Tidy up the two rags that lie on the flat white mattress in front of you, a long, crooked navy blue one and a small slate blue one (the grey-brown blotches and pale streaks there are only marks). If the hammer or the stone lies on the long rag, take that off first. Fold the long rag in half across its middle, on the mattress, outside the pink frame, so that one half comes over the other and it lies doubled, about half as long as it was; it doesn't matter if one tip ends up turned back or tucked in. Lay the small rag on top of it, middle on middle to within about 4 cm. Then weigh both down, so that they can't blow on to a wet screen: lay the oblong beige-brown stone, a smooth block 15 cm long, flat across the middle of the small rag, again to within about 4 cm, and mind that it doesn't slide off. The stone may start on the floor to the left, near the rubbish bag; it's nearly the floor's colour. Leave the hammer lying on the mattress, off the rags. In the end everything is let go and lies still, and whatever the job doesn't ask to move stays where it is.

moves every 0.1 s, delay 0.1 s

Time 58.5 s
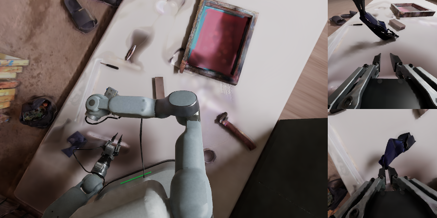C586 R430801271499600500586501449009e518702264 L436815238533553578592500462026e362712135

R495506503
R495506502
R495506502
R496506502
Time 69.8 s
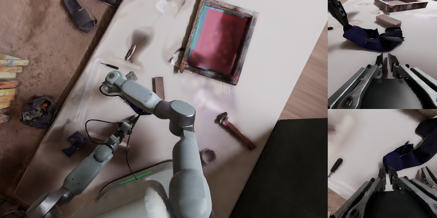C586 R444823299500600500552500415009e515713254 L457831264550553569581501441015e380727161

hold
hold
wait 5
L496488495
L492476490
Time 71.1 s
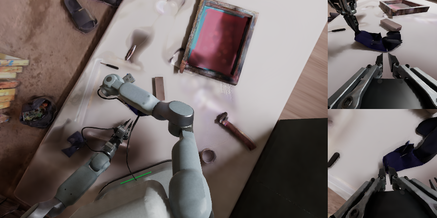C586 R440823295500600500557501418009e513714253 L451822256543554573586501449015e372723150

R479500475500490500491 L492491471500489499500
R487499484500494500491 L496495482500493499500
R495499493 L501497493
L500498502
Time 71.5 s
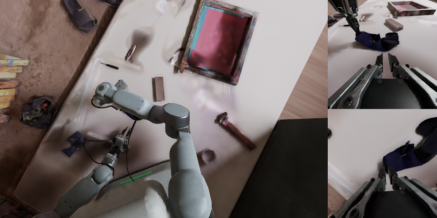C586 R433823288499600501565501424009e510715252 L448819247534553577591500460015e371721141

hold
hold
hold
hold
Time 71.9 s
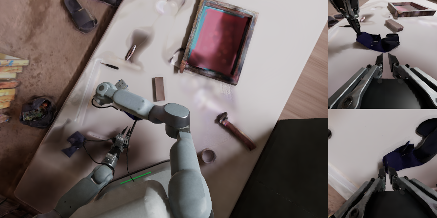C586 R434823288499600501565501424009e510715252 L448819247534553578592500460015e371720141

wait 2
R491500496499502500491 L492501496499504501500
R483500491499503500491 L483502491498507501500
R478499488500504500491 L475502490497507502500
R482499490500503500491 L481501491498506501500
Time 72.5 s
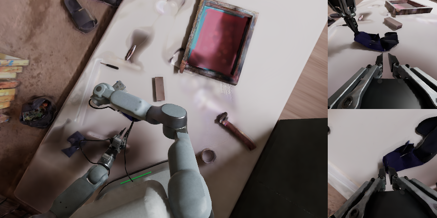C586 R431823286500600500564500423009e508715251 L445820245538554575589500455015e368719141

R486500492500502500491 L486500493499505501500
R492501496 L491501495499503501500
R493501496500502500491 L496500498
R493501496
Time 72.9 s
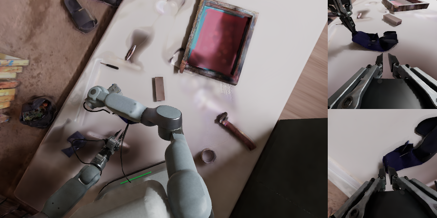C586 R425823283500600500561500421009e503715250 L439820243542557571586501449015e363715141

R491500496500502500491
R492500496e492497502
R493500497e493496502
R493500498500501500491
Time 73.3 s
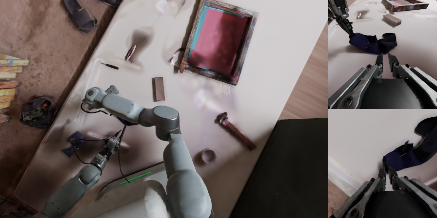C586 R422823281500600500559500419009e501715250 L439820242542557571586501449015e363714141

R493500497
R496500498
hold
hold
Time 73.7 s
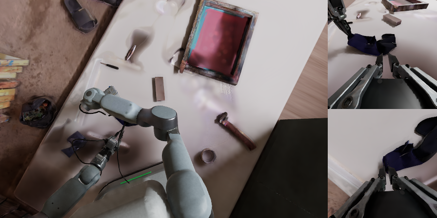C586 R421823281500600500559500419009e499715250 L439820242542557571586500449015e363715141

hold
L508507509
L515513518
L519517522
L516520520
L510521513
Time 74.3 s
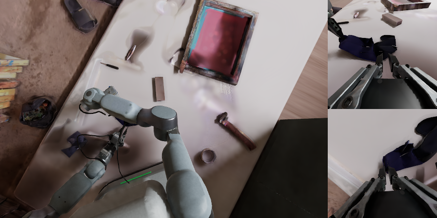C586 R420823281500600500558500419009e499715249 L445825249542557571586500449015e368720146

L505519508
L500513503
L499505501
R505487498496496505491 L499502500
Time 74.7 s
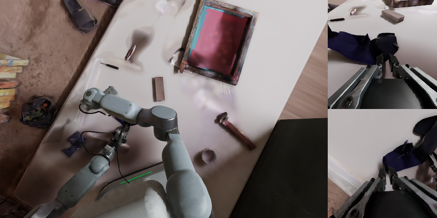C586 R420823281500600500558500419009e500715250 L447830252542557571586500449015e373723150

R509474495492491509491 L499502500
R516468497491489511491 L499502499
R513466493491488512491 L499502499
R509479496495493507491
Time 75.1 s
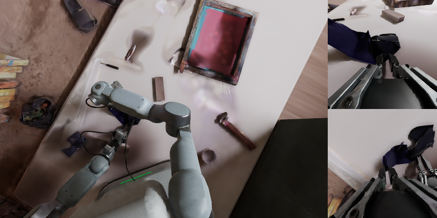C586 R424813278488598488568499427009e512714253 L447830252542557571586500449015e373723150

R513482493499495503491
R517478485501493503491e530502494
R524475485501492503491e537501493
R515482488500494502491
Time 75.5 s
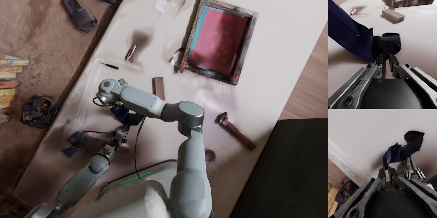C586 R430805275484597484574502433009e525713253 L447830252542557571586500449015e373723150

R516486488503496505492
R523487484505496509492
R532489481506496510492
R529488479506496511492
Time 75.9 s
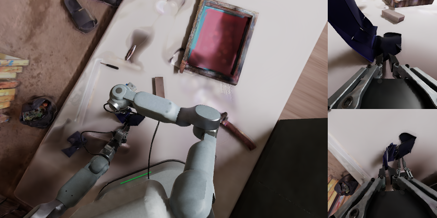C586 R438799270476596488577512438009e541712249 L447830252542557571586500449015e373723150

R528492479508496513491
R528497480509497514492e559490458
R519500485505499508492e535496469
R516502487504500508492
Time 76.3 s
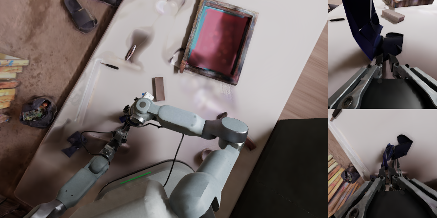C586 R449797263460591497576531443009e563708237 L447830252542557571586500449015e373723150

R514502491507499511492
R522507486506499508492
R512504490503499505492
R509502492503499504492
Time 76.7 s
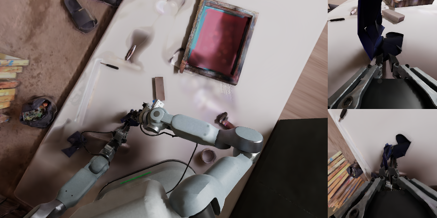C586 R454798260448585503571546447009e574703229 L447830252542557571586500449015e373723150

R509502495504500505492
R512504492503500504492
R510503494502499503492
R508502495502499503492
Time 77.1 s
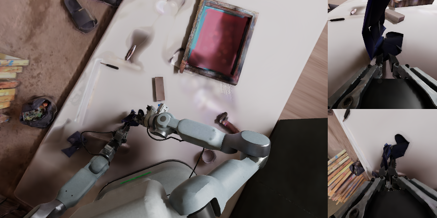C586 R456798258442581507568553449009e579700225 L447830252542557571586500449015e373723150

R508502496503500503492
R509504494502500503492
R507503495501499502492
R506503498
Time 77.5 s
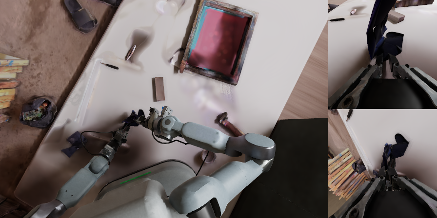C586 R458798256438578509565558451009e582698223 L447830252542557571586500449015e374723150

R503501499
R502501499
R502501499
R502501499
R502501499
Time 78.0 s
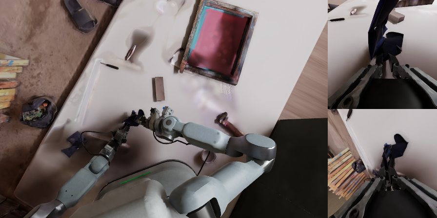C586 R459799256438578509565558452009e582697223 L447830252542557571586500449015e374723150

hold
hold
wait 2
R508506495505500507492
R516512490509500513492
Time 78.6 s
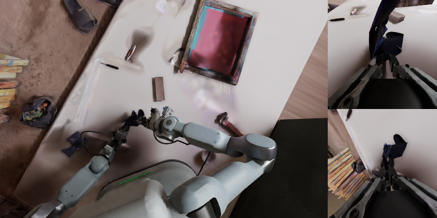C586 R459798256435576511564561453009e583697222 L447830252542557571586500449015e373723149

R527523483508500512492 L494492490
R524522485508500512492 L488483479
R518517490505500507492 L490483483
R514519492503500504492 L494478486
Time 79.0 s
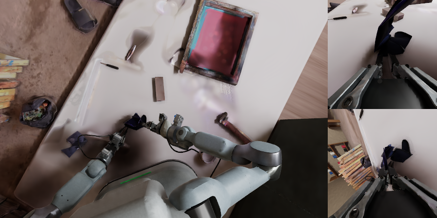C586 R466803252423560519551577463009e586695216 L443829246541559570586501449015e369720145

R508514494504499506492 L495472488503500498500
R510517492503499505492 L492475485
R509515494502500503492 L496477490
R506511496501500502492 L499481496
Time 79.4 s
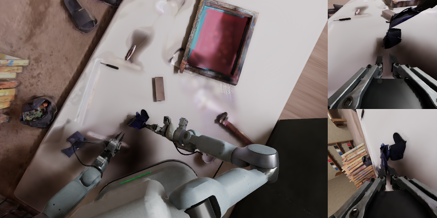C586 R469808250418553522545583468009e585697214 L438823238541558570586501449015e363714140

R505510496502500503492 L501487502
R505511496503500503492 L503490506
R505512495502500503492 L502492507
R505510496 L502492507
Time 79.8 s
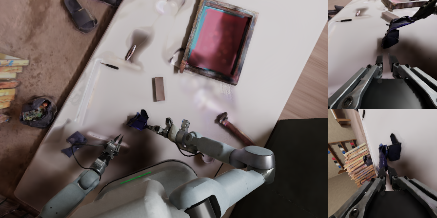C586 R471812249416548523542586472008e583700212 L438820236541558570586501449015e361712138

R504509497501500502492 L502492507
R503508497502500503492e494509492 L502492507
R503509497 L501495506
R504508499501500501492 L500497504
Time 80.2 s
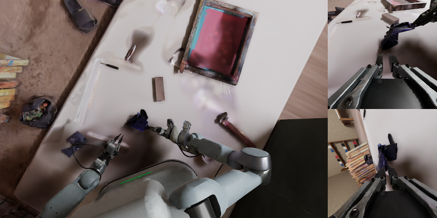C586 R472815247414545524539588474008e581703210 L438819237542557571586500449015e361712138

R502504500 L500498503
L501499502
hold
hold
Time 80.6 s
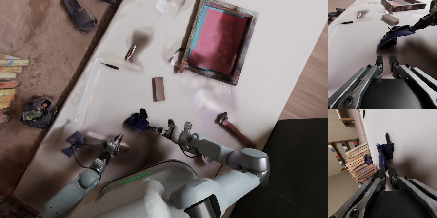C586 R474816247414544525538589475009e580704209 L438819237542557571586501449015e361712138

hold
hold
hold
hold
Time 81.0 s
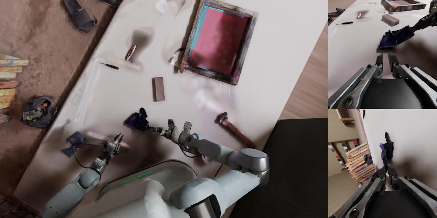C586 R473816247414544524538589475009e580704209 L438819238542556571586501449015e361712138

R500500500500500500528
R500500500500500500528
R500500500500500500523
R500500500500500500507
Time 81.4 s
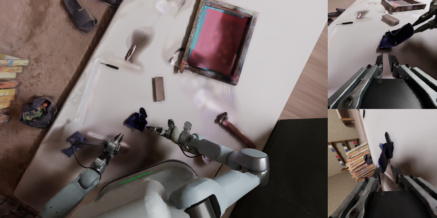C586 R473816247414544524538589475031e580705209 L438819238542556571586501449015e361712138

hold
hold
hold
hold
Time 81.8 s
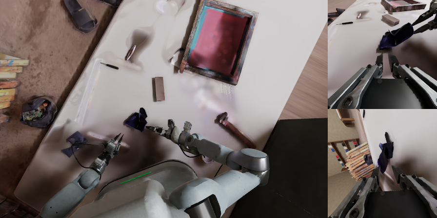C586 R473816247414544524538589475035e580704209 L438819238542556571586501449015e361712138

R511500494
R522501488
R528497493500498493500
R526489503501497488500
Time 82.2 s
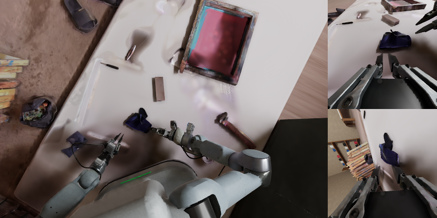C586 R478816244414545524540588475035e583701210 L438819238542556571586501449015e361712138

R516475517503496486500
R511471520502495484500
R506473526502494484500
R503478530503494485500
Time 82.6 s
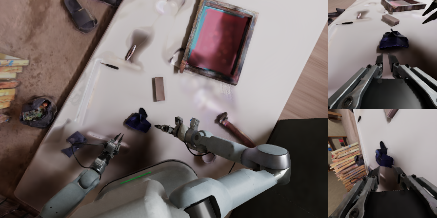C586 R487810250426564520561577479035e590688216 L438819238542556571586501449015e361712138

R500487533503495485500
R500494534502495485500
R498498536503495486500
R499500538503495486500e491514507
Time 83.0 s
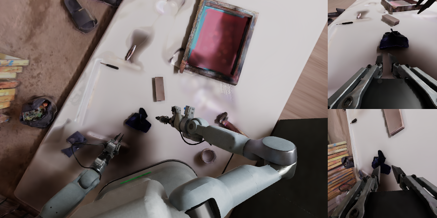C586 R490808262441579516578561487035e591683222 L438819238542556571586501449015e361712138

R498501537503495486500e488519507
R499501539503496486500
R500502538503496485500
R500502539503495485500
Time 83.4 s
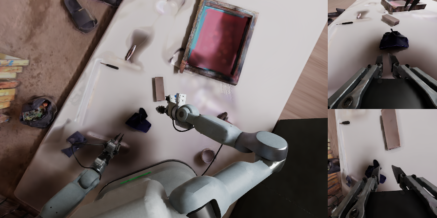C586 R490810275459590515590542494035e586690226 L438819238542556571586501449015e361712138

R500503537502495485500
R501504537503496485500
R500502523502498492500
R500502519501498493500
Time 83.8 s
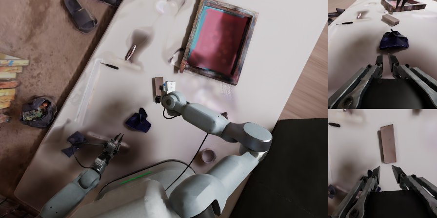C586 R490811288477596516597523501035e577698233 L438819238542556571586501449015e361712138

R505504520501497490500
R499502523502497491500
R501501514501499495500
R502501511500499495500
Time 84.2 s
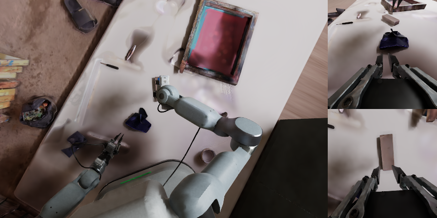C586 R491812295487598516599512505035e570701237 L438819238542556571586501449015e361712138

R504502511500499494500e491497515
R499501511501499496500e491496516
R502501510501499496500
R502502508501499496500
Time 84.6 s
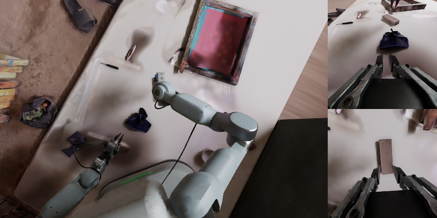C586 R491813299493598516600506507035e567701242 L438819238542556571586501449015e361712138

R501501508501499496500
R502501508500499496500e492496512
R502501507500499497500e494494513
R502500506
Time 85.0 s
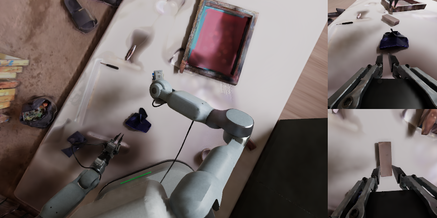C586 R492814302497599517600501509035e564701245 L438819238542556571586501449015e361712138

hold
hold
hold
hold
R501500500500500500540 L488499499494494499525
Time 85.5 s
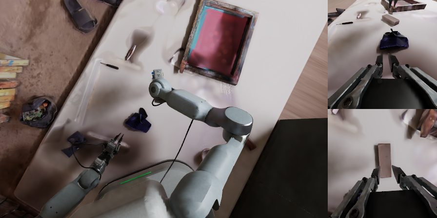C586 R492814303498599517600500509035e563700246 L438819238542556571586501449015e361712138

R501500500500500500540 L477499498489488498525
R501500500500500500534 L472497498488485498518
R501500500500500500515 L474498497487485498505
R501500500500500500506e500493507 L475497497487486499500
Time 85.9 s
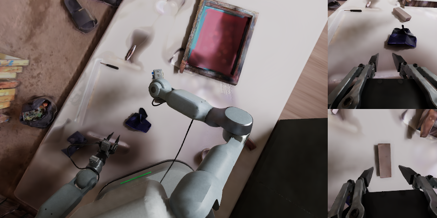C586 R492814303498599517600500509076e563700247 L429819237531566568593492465039e359710135

Re500492508 L474496498488486499500
L474496497488486498500
L473497497488486498500
L472497498488485499500e502499492
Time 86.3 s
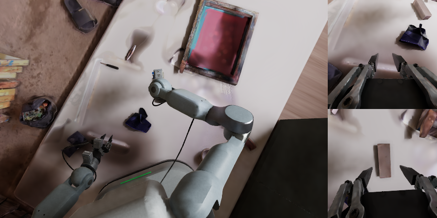C586 R492814303499599517600500509079e563698248 L418819236519578560598485488040e357707133

L473497498488485499500e504501493
Re499493508 L475497498488485498500
Re499492508 L474497499488486498500
L473497499488486498500
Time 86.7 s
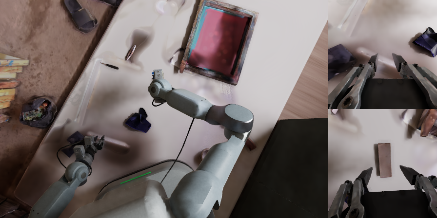C586 R492814303498599517600500509079e563698249 L406819234509588547598484513040e358707132

L472497501488485499500
L472497502488485499500
L473497502488486499500
L470497502488485499500e496502517
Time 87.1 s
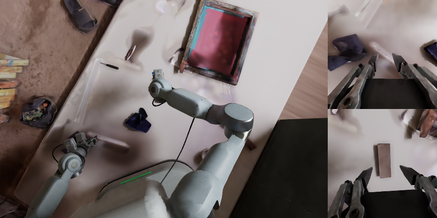C586 R492814303498599517600500509079e563697250 L396819233503595530592486536040e359709134

Re499494506 L470497502488485499500e492500521
Re499494507 L479498502494492500500
L482499501495493500500
L484501496492491499500
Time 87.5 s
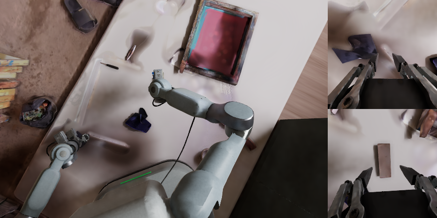C586 R492814303498599517600500509079e563695251 L387818233500599517584490553040e358710140

L480499501492491500500e491495519
L488499502496495500500e487491517
L487499501497497501500
L491501497495496500500
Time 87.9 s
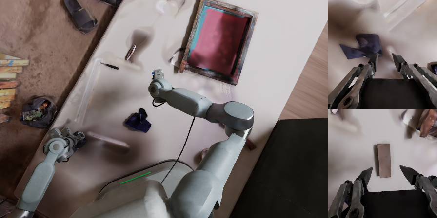C586 R492814303498599517600500509079e563695251 L381818233500600509578495562040e356709145

L490500499496496500500
Re499495506 L492499501497496499500e492493511
Re498494506 L491499499496496500500e490491512
L488499499496496501500
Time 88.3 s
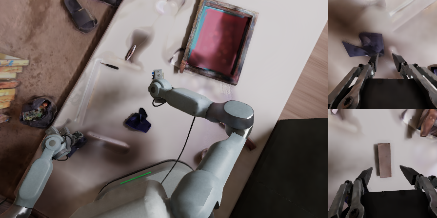C586 R492814303498599517600500509079e563694252 L379818232501600503574497567040e354708148

L492500499497497500500
L495501499
Le497497504
Le497497503
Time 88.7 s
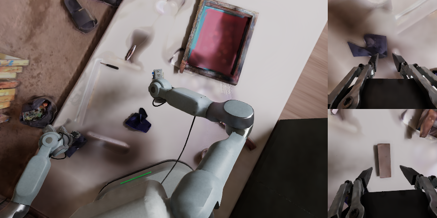C586 R492814303498599517600500509079e563694253 L376818232500600500572500569040e353707151

hold
hold
hold
L499511499
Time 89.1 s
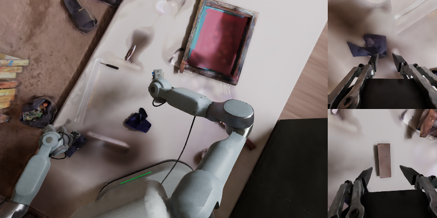C586 R492814303498599517600500509079e563693253 L376818232500600500572500569040e353707152

L500519500
L501521499499499500500
L501518499
L501515499e499499508
